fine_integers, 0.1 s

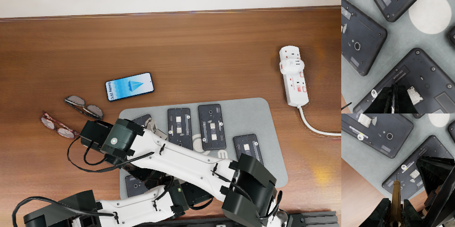R 172 105 120, -1 -2 -100, -60 -80 2, 10. L 156 50 24, 48 17 -86, -55 -71 -44, 0. Camera 35 20 886, 34 0 -94, -3 -100 -1
17194,10537,11956,29653,-9803,-3,990,15625,4973,2426,-25654,9696,-5791,0

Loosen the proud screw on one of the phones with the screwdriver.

17311,10709,12029,29675,-9955,-5,0,15470,4907,2234,-25731,9740,-5633,0
